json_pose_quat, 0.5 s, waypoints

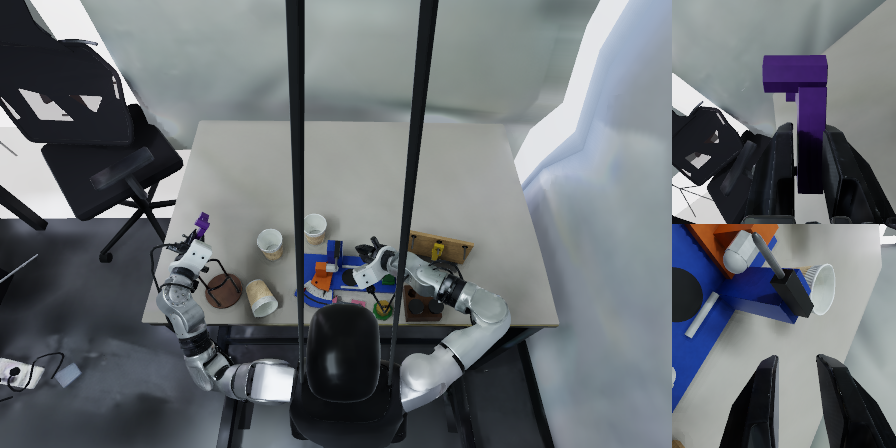R 335 -33 167, 50 60 -62, 44 44 78, 18. L 330 357 252, 99 -3 -16, -13 -76 -63, 13. Camera -117 3 1061, 51 3 -86, 3 -100 -2
{"right": {"position": [0.335, -0.033, 0.167], "rotation": [0.137, 0.331, 0.837, 0.414], "gripper": 0.018}, "left": {"position": [0.330, 0.357, 0.252], "rotation": [0.212, -0.713, 0.272, -0.611], "gripper": 0.013}}

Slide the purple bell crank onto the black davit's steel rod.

{"right": {"position": [0.312, 0.001, 0.169], "rotation": [0.152, 0.056, 0.923, 0.348], "gripper": 0.025}, "left": {"position": [0.377, 0.242, 0.299], "rotation": [0.292, -0.560, 0.498, -0.594], "gripper": 0.000}}
